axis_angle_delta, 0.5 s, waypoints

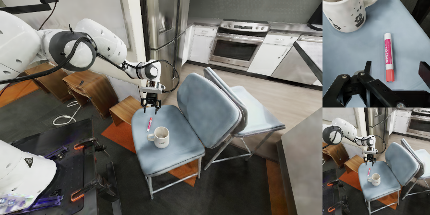R 552 206 90, -36 -48 -80, -81 59 1, 76. Camera 390 -323 695, 30 64 -71, 90 -44 -1

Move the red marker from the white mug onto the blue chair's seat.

position: -0.1 0.3 3.0; rotation: -0.40 -0.58 0.71 0.5; gripper: 8.8
